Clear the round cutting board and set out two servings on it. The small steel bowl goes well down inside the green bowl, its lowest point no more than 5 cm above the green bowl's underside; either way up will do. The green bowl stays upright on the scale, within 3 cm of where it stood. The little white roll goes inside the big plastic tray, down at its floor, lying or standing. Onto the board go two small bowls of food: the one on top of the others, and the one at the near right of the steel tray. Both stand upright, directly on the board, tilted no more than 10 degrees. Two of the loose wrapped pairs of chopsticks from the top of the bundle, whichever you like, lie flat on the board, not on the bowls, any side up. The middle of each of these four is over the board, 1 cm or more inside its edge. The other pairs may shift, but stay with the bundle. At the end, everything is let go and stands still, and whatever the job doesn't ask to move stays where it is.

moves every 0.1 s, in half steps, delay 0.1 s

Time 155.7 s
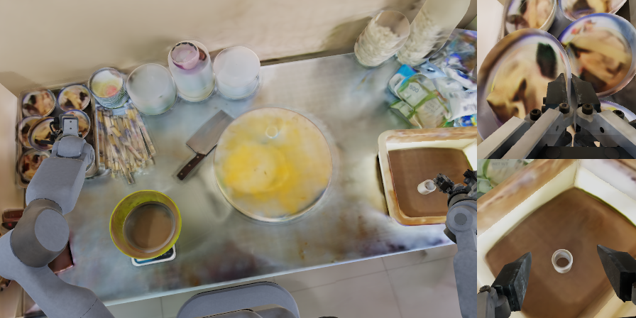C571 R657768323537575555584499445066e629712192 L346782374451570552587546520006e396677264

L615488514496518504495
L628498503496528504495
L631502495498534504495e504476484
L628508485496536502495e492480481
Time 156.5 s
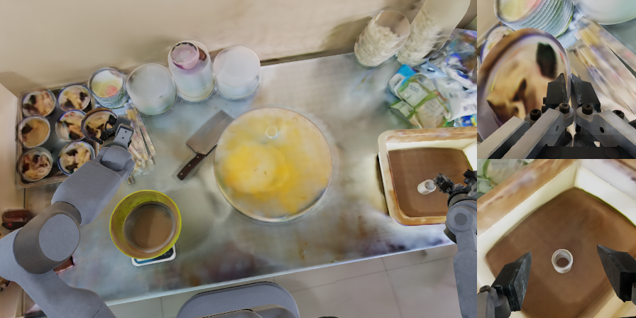C571 R657768323537575555584499445066e629712192 L394780376473570566584551481006e403668262

L628508485496538504495e492500495
L628508485498538502495
L628510483496538502495
L628508483496538502495
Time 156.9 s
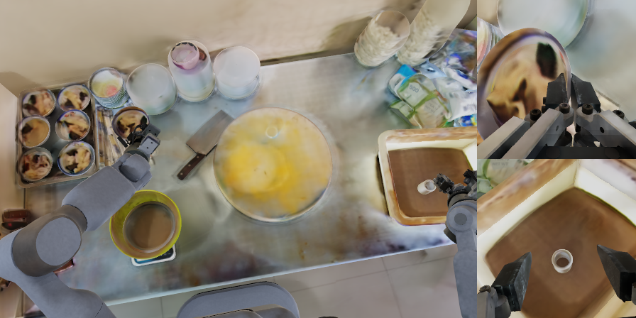C571 R657768323537575555584499445066e629712192 L419781374490570570574553458006e404667262

L628504487498538502495e499510508
L626506485498538504495e491518509
L628508483498538500495
L628510483496538502495
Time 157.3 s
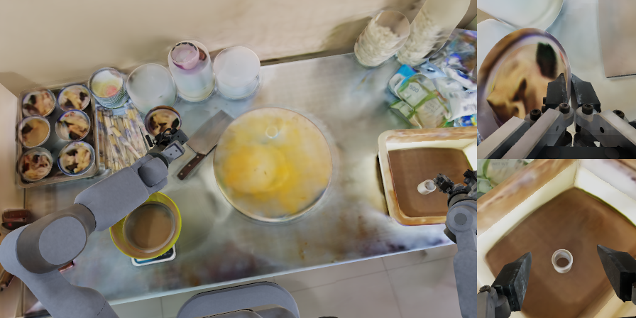C571 R657768323537575555584499445066e629712192 L445781372508571570558554439006e406668264

L626508485496538504495
L626504489498538502495e506528523
L622504490500538502495e495538526
L624506488498536500495
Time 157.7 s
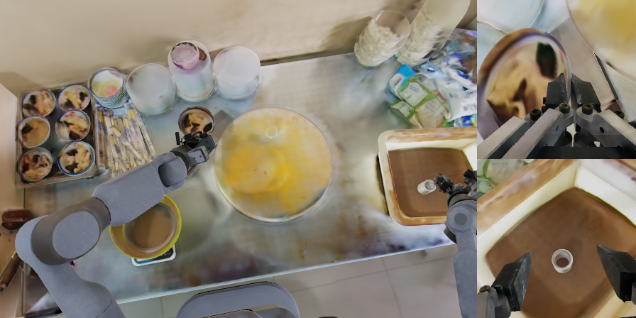C571 R657768323537575555584499445066e629712192 L471783369525573564536554424006e411670268

L626504489498536502495
L614508489498532502495e519538530
L599512492500526502495e505550531
L585532495498516498495
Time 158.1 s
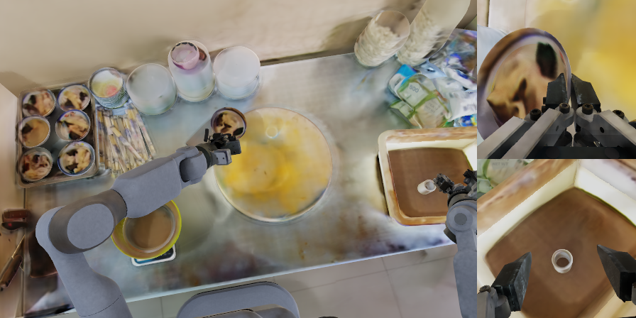C571 R657768323537575555584499445066e629712192 L493784367537574556516554417006e415675273

L579546494498512498495
L551548491498506500495e505560529
L531536495e486560521
L516528498
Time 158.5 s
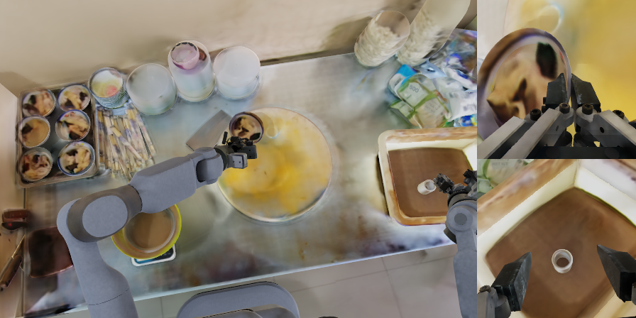C571 R657768323537575555584499445066e629712192 L507791366542575552508554416006e419685279

L512526499
L506518499e481538506
L504510496e474538503
L504502496498500498515
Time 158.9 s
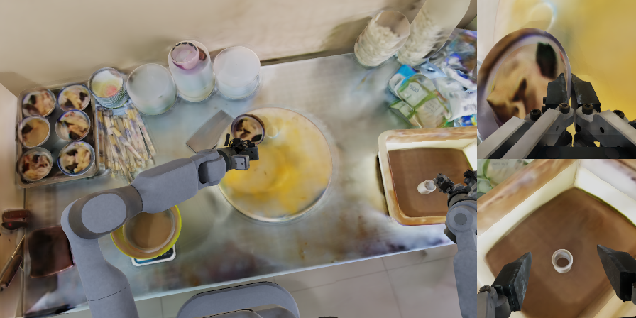C571 R657768323537575555584499445066e629712192 L509796366542574552509554416006e416693281

L505502494498500498515
L503504494498500498513
L503506494498500500505e490516501
L501506494e490514501
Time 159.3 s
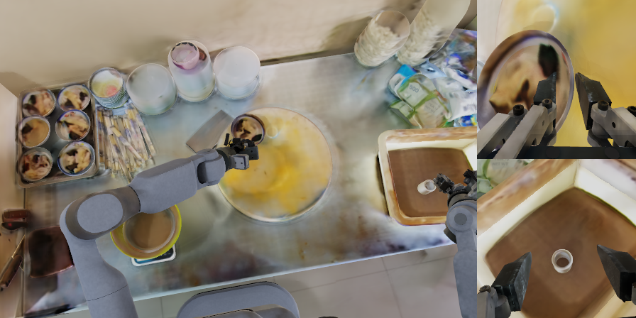C571 R657768323537575555584499445066e629712192 L509796367542574552509554416019e414695281

L502502496
hold
hold
hold
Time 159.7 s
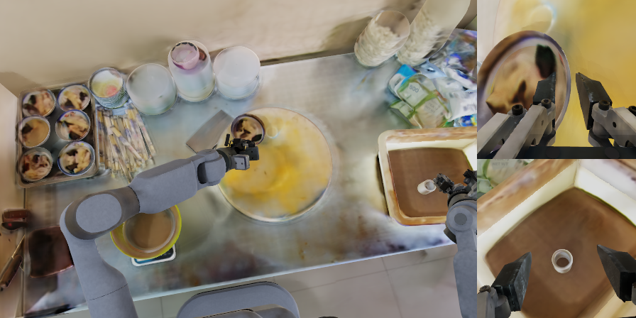C571 R657768323537575555584499445066e629712192 L510796366543574552510553416020e413697281

hold
hold
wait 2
L491476491
L484452482
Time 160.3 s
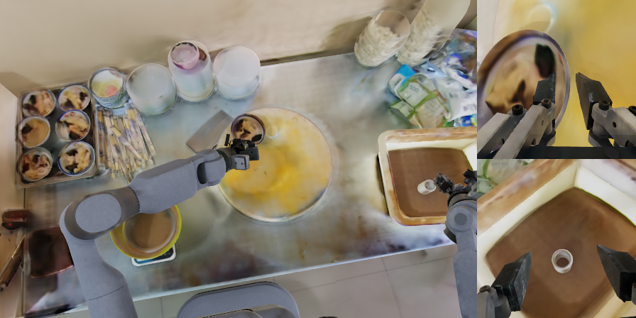C571 R657768323537575555584499445066e629712192 L509796366542575551509553416020e412697280

L443440486497488492500
L409444487493476485500e403492450
L376468498492466483500e391510443
L379484500490464477500
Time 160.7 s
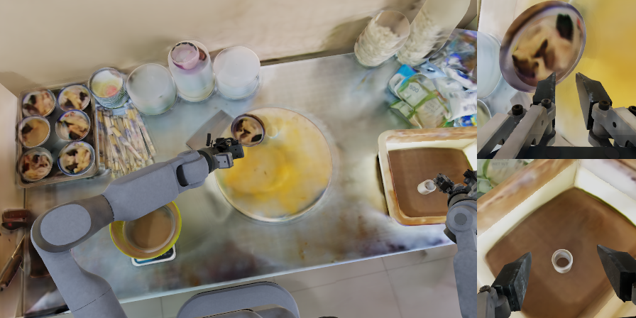C571 R657768323537575555584499445066e629712192 L493786364541573554523549416020e398693273

L371496503488462477500
L367496507488460477500
L369492507488462479500
L367494507488462479500
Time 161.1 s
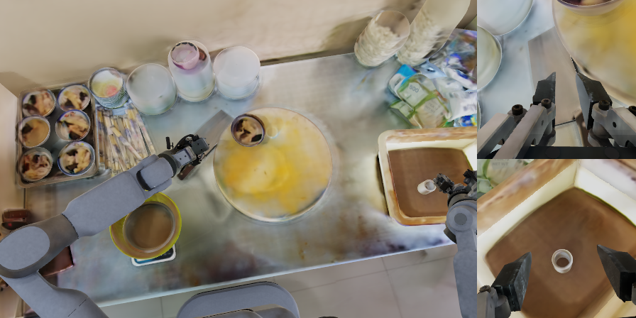C571 R657768323537575555584499445066e629712192 L468784365537572559551538422020e381697261

L367494505488460477500
L363496504488460477500e452506435
L363498500490460479500e458504435
L358498498490458481500
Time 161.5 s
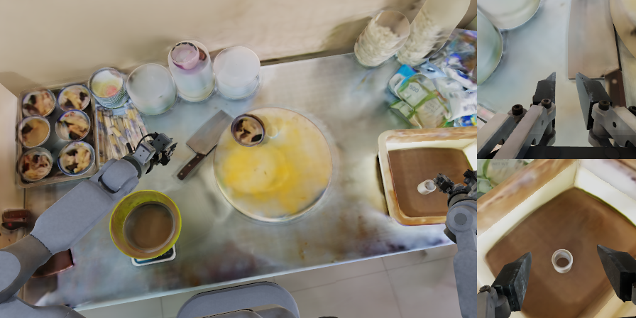C571 R657768323537575555584499445066e629712192 L440784365533572562576520438020e369700247

L358500490488458479500
L361500488490460479500
L359502484490460479500
L361506480490458479500
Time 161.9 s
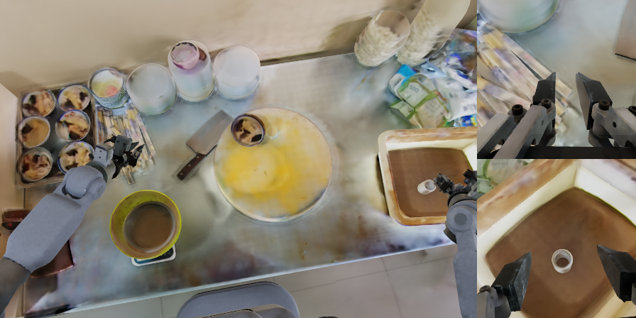C571 R657768323537575555584499445066e629712192 L407785361524573564594499465020e361703232

L360506476490458479500e483500446
L364508470488460479500e487498450
L359510466488460479500
L359512464490460479500
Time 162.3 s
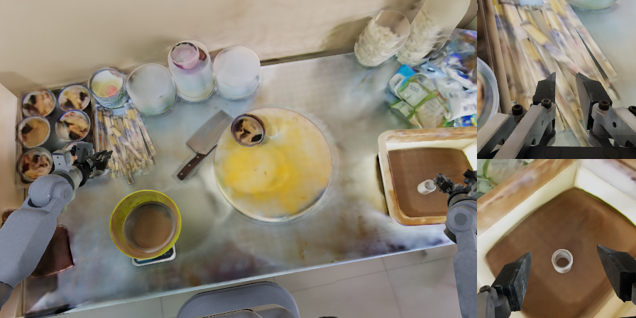C571 R657768323537575555584499445066e629712192 L380788354518575564598481495020e357705221

L359512464490458479500
L361512464488458481500
L365512464490460481500e500492484
L369512465490462481500e501488494
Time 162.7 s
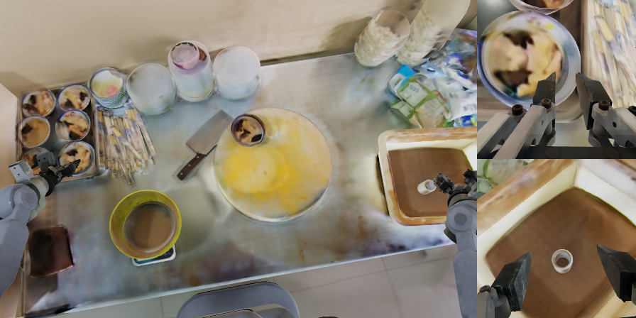C571 R657768323537575555584499445066e629712192 L356791346513577562592468521020e355707213

L394510471491472487500
L421504482495480493500
L461502490496490496500
L484504496
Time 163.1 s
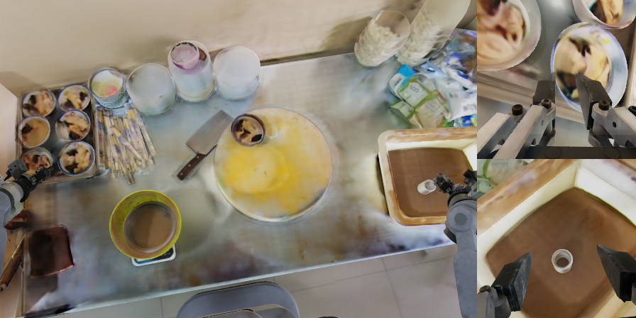C571 R657768323537575555584499445066e629712192 L335793340509580560582460542020e355706212

L496502500
hold
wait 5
L503524514502498502500
L505548527
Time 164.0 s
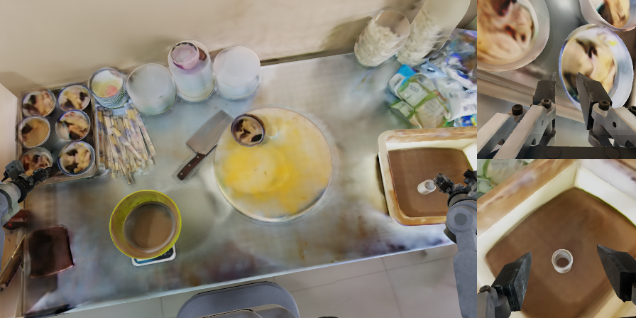C571 R657768323537575555584499445066e629712192 L334794340508580560581460543020e355706214

L510560523
L502554522
L498544522e513498550
L500540522e513496550
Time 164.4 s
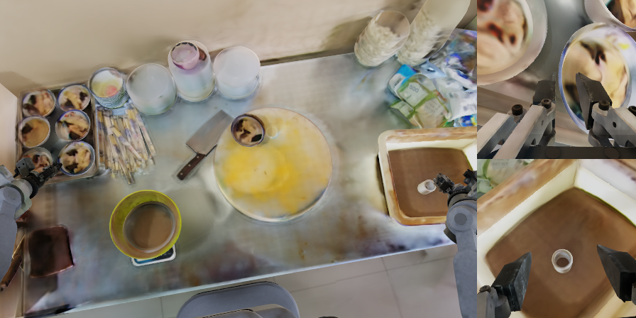C571 R657768323537575555584499445066e629712192 L336804346508579560581460543020e357707222

L493526509498500502480
L494510499498500502480
L494502497500498500489
L496502498500498500495
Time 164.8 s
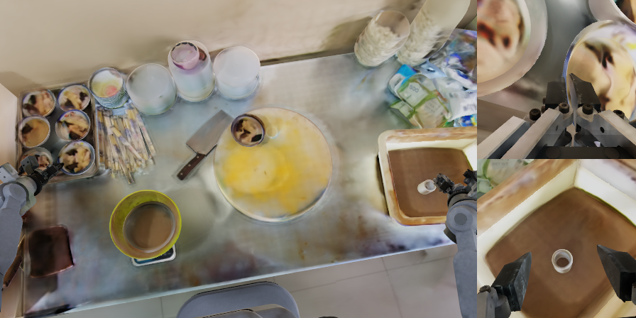C571 R657768323537575555584499445066e629712192 L336807348508580560581460543006e358707227

L498504498500500500495
L498504496500500502495
L498482496500500498495e502482498
L500462496501500494496e501476492
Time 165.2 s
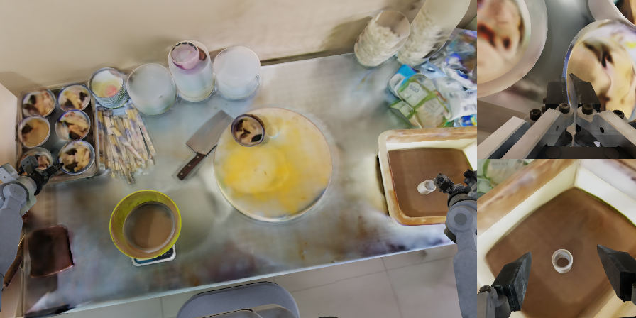C571 R657768323537575555584499445066e629712192 L336807348508580560581460543005e358706227

L500436504503500494500
L505416513507500491500
L507422513509500491500
L507434513507500493497
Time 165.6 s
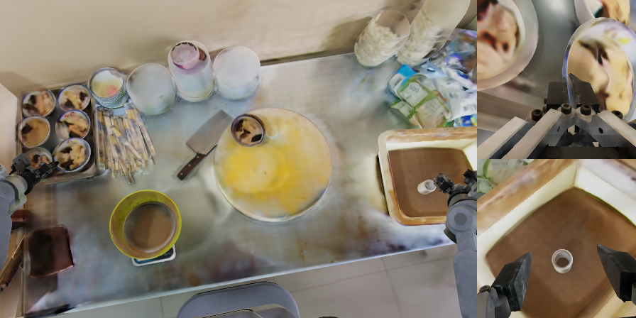C571 R657768323537575555584499445066e629712192 L336797347512579560579456543004e358702224

L507462509505500494497e504480498
L503478510e504484502
L500492504
L501490506
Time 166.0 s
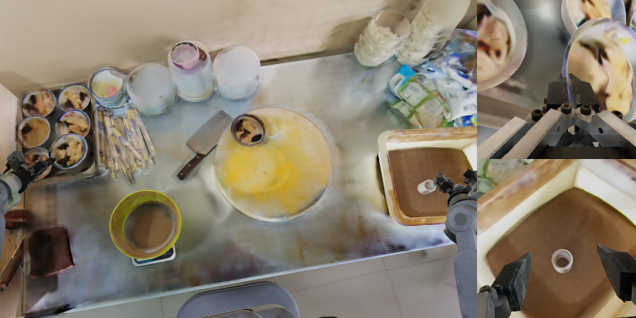C571 R657768323537575555584499445066e629712192 L336792347514578561577453542004e358700223

L503490508
L503490508
L503492506
L502494504
L502496502
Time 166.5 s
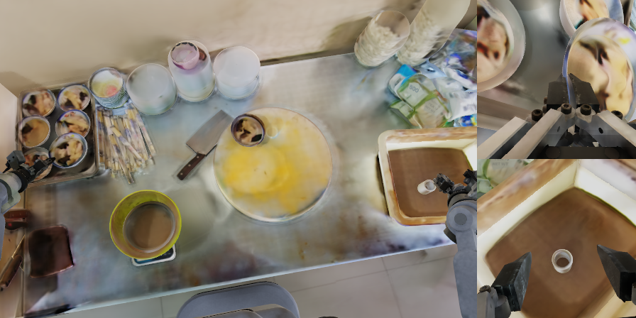C571 R657768323537575555584499445066e629712192 L336791348514577562577453542004e358700223

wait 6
L525494509502500504497
L551488515505500507497
L597480516506504503497
L617480512504506502497
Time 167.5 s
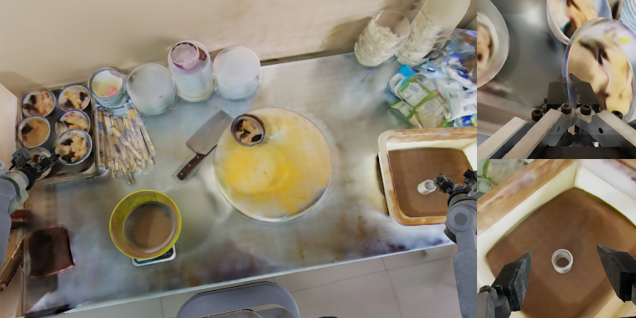C571 R657768323537575555584499445066e629712192 L343789350511576564579454541004e358698222

L632478507504512502497e504476496
L637480502502514500497e508474501
L631486495498514502497
L631486495498514500497
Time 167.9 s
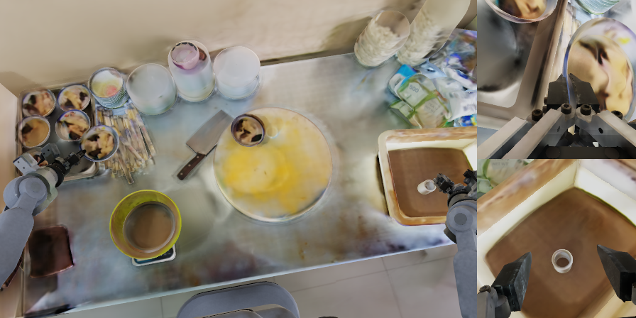C571 R657768323537575555584499445066e629712192 L364784352513574565581454536004e359695220

L631482497500514500497
L631482497500512500497
L631482495500512500497
L629482495500514500497
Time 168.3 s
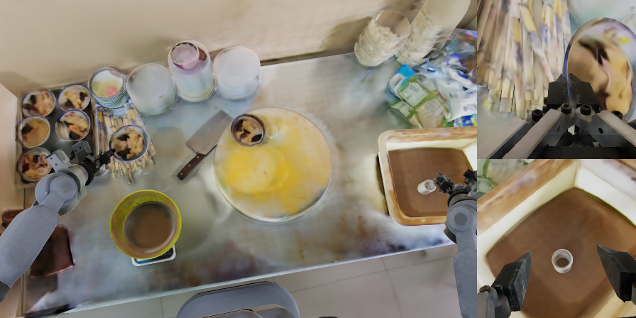C571 R657768323537575555584499445066e629712192 L393781352519575564584454529004e361691224

L629482495500514500497e513496533
L627484495500514502497e514500538
L632488491500514500497
L630490489500514500497
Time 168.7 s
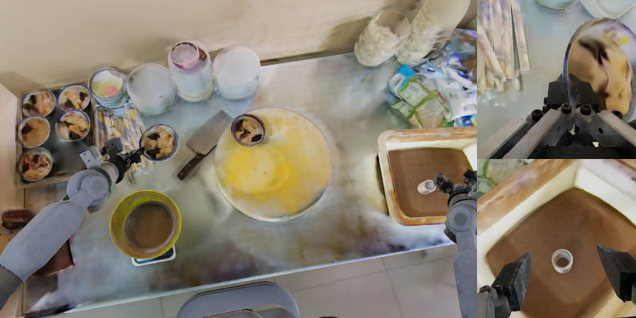C571 R657768323537575555584499445066e629712192 L415777352523575562586454523004e364689230

L625494480498514500497
L623496474498512500497e521506546
L624500468500512502497e517516546
L627504461500514500497
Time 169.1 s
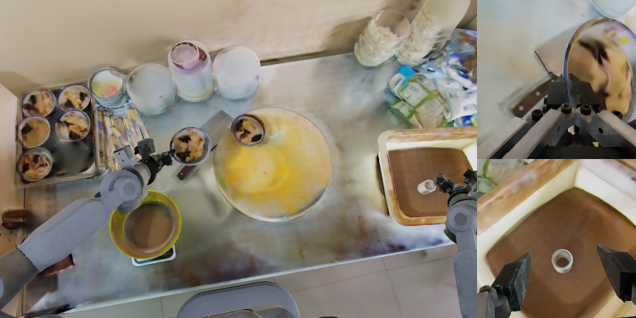C571 R657768323537575555584499445066e629712192 L440774350528575560588455516004e369686240

L624510450498514500497
L616514445498514500497
L611520435500514500497e521530546
L606524428500512500497e519544548
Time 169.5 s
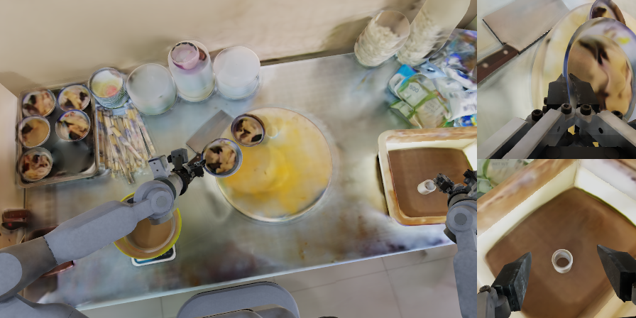C571 R657768323537575555584499445066e629712192 L468775340534575557589455507004e377687251

L608528422498514500497
L608526422498514500497
L596528429500512500497e541538556
L591532433498512500497e541552556
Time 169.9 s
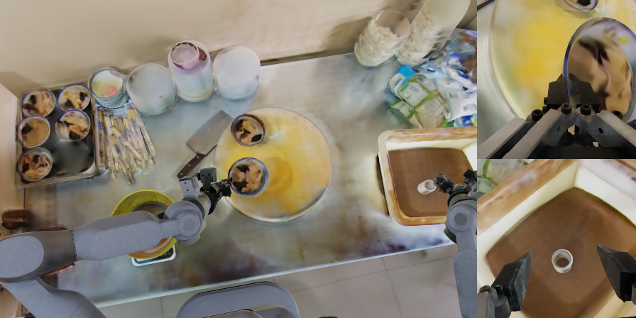C571 R657768323537575555584499445066e629712192 L489780327538575555589455500004e384692262

L582544448498508500497
L572552463
L544552478e536554538
L525546490e518558522
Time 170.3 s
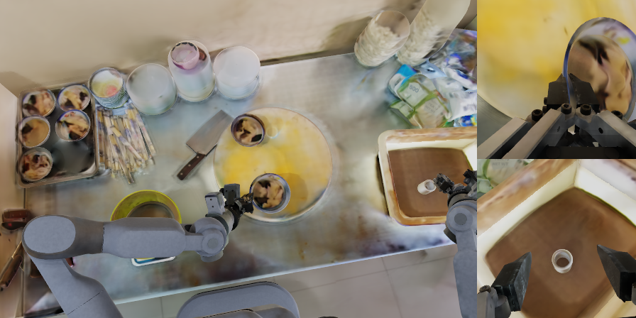C571 R657768323537575555584499445066e629712192 L504787318541574553589454496004e393699272

L512534499
L508530499
L502520500
L500512500
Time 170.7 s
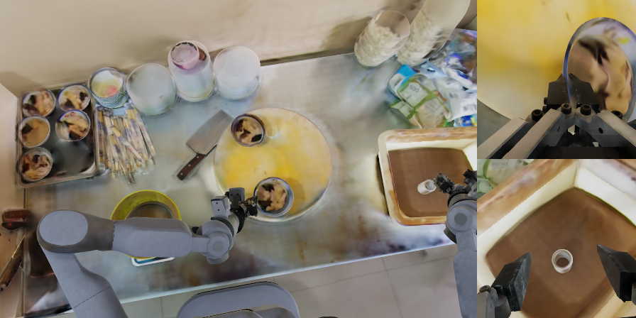C571 R657768323537575555584499445066e629712192 L507794317540575553589454496004e396708275

L500504502500502500517e492520497
L500504502500502500517e490522497
L496504500498498500513
L496506500500498500505
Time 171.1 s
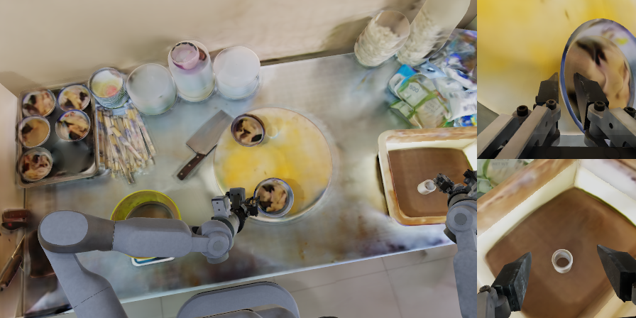C571 R657768323537575555584499445066e629712192 L507794317541575552589454496017e395710275

L498506500
L498506496
L500502498
L500500500
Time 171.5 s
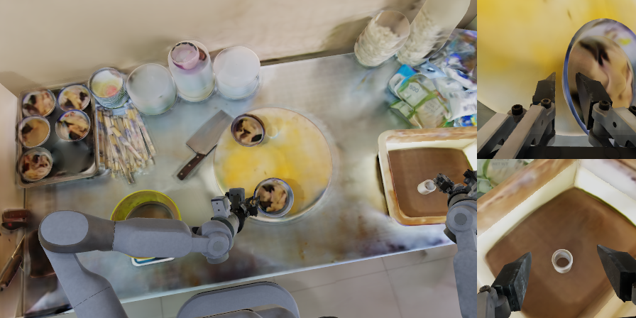C571 R657768323537575555584499445066e629712192 L507795317541575553589454496020e395711275

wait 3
L494474495
L489450489
L456446516498494504500
L425456543495486508500
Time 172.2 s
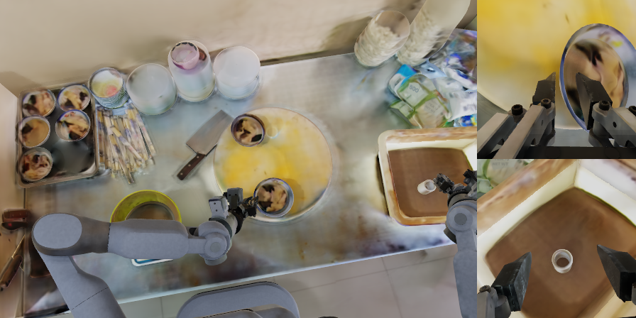C571 R657768323537575555584499445066e629712192 L504790316540576552589455497020e392708273

L404478575497480512500e457498468
L399500586497478512500e464514474
L394514590493476511500
L393514588493476511500
